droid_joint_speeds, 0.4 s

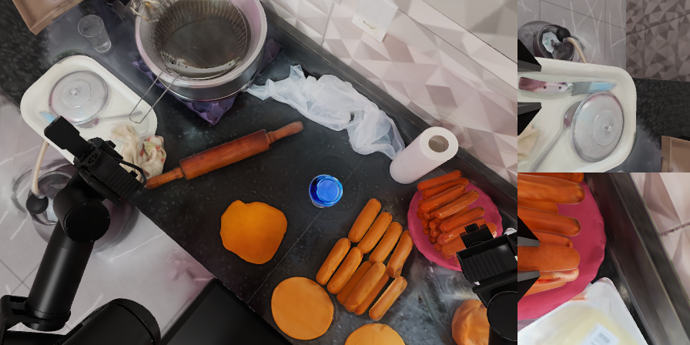R joints -45 -28 48 -78 -110 27 -70, 593 -175 82, 47 -8 -88, -41 -90 -13, 24. L joints 35 20 43 -128 86 23 90, 179 613 128, -1 71 -70, 100 1 0, 31. Camera 204 134 1026, 20 16 -97, 64 -77 0

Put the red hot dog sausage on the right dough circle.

[-0.02, -0.04, -0.03, -0.08, -0.06, 0.04, -0.07, 0.81, 0.00, 0.00, 0.00, 0.00, 0.00, 0.00, 0.00, 0.71]
